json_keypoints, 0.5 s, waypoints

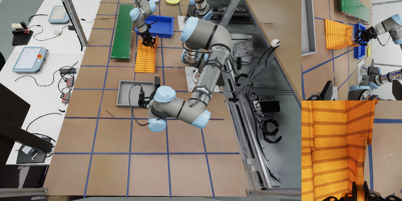R 408 105 100, -47 5 -88, -88 4 47, 12. L 407 640 311, -1 -94 -34, 0 -34 94, 88. Camera 469 1155 1027, -4 -49 -87, -100 1 4
{"right": {"points": [464.2, 98.8, 205.4, 421.8, 104.5, 92.2, 393.8, 105.9, 107.2]}, "left": {"points": [407.5, 752.7, 352.2, 406.5, 621.6, 361.5, 406.7, 658.5, 260.5]}}

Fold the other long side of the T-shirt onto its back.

{"right": {"points": [496.0, 95.2, 183.5, 438.0, 102.5, 78.2, 421.0, 103.2, 89.7]}, "left": {"points": [407.5, 752.9, 352.1, 406.6, 621.7, 361.6, 406.9, 658.5, 260.5]}}
